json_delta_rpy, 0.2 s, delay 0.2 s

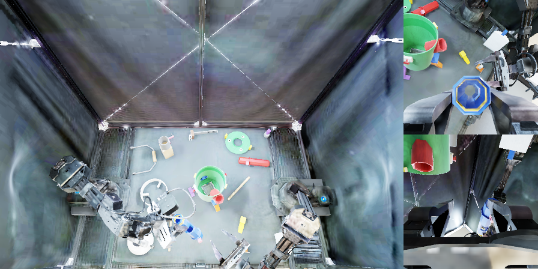R -201 -68 212, 70 68 19, -67 73 -15, 55. L -166 68 394, 11 -70 -71, -80 -48 35, 33. Camera -248 10 1228, 45 -1 -89, 0 -100 1

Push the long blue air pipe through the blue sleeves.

{"right": {"position": {"x": -0.2, "y": 12.3, "z": 7.3}, "rotation": {"roll": 1.1, "pitch": -1.7, "yaw": -0.2}, "grip": 0.86}, "left": {"position": {"x": 1.2, "y": 2.4, "z": 3.6}, "rotation": {"roll": -0.7, "pitch": 0.3, "yaw": 0.7}, "grip": 0.00}}
